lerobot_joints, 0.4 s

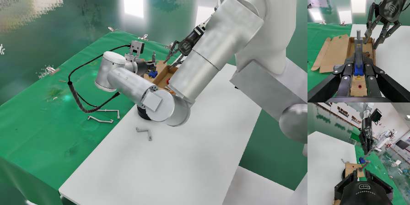R joints 20 72 -135 111 123 -19 -25, 331 -82 261, 42 71 -56, 87 -15 47, 31. L joints -42 -41 115 -81 -105 76 -9, 364 13 304, 7 -87 -49, -100 -7 -1, 15. Camera -159 901 1033, 37 -63 -68, -86 -50 0
{"right_j1.pos": 20.1, "right_j2.pos": 71.6, "right_j3.pos": -134.9, "right_j4.pos": 110.9, "right_j5.pos": 122.8, "right_j6.pos": -19.0, "right_j7.pos": -25.4, "right_grip.pos": 26, "left_j1.pos": -41.9, "left_j2.pos": -40.8, "left_j3.pos": 114.6, "left_j4.pos": -80.7, "left_j5.pos": -105.1, "left_j6.pos": 75.8, "left_j7.pos": -8.5, "left_grip.pos": 12}

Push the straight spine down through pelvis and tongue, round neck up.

{"right_j1.pos": 20.1, "right_j2.pos": 71.6, "right_j3.pos": -134.9, "right_j4.pos": 110.9, "right_j5.pos": 122.8, "right_j6.pos": -19.0, "right_j7.pos": -25.4, "right_grip.pos": 26, "left_j1.pos": -40.7, "left_j2.pos": -40.2, "left_j3.pos": 113.3, "left_j4.pos": -76.9, "left_j5.pos": -107.8, "left_j6.pos": 76.6, "left_j7.pos": -4.2, "left_grip.pos": 0}
